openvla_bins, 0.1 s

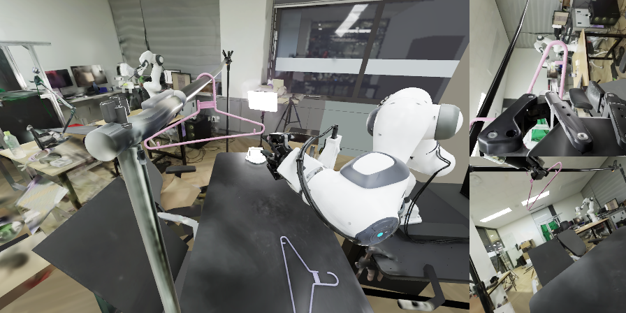R 94 -34 581, -38 -45 81, 1 87 49, 42. Camera 817, 0 -87 -48

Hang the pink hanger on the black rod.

128 128 128 128 128 128 121
